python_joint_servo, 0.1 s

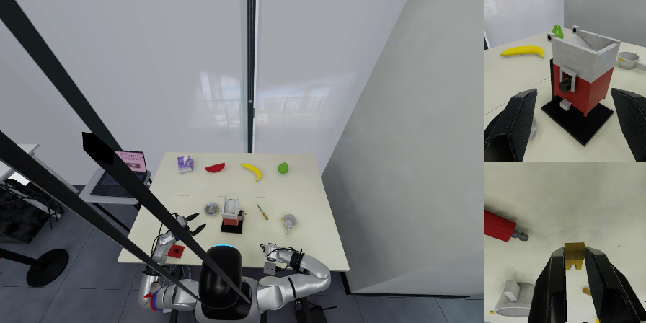R joints -40 -82 53 -44 -45 -13 69, 203 -179 42, 33 -7 -94, 18 98 -1, 15. L joints -2 62 20 -20 -59 25 -43, 290 154 190, 63 -77 -11, -78 -63 1, 60. Camera -76 -66 1005, 67 3 -74, 1 -100 -3
right.servo_j([-0.697, -1.436, 0.930, -0.763, -0.781, -0.220, 1.198])
right.gripper.move(0.015)
left.servo_j([-0.043, 1.076, 0.356, -0.354, -1.030, 0.437, -0.746])
left.gripper.move(0.060)

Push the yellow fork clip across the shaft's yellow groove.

right.servo_j([-0.699, -1.440, 0.926, -0.763, -0.775, -0.221, 1.198])
right.gripper.move(0.000)
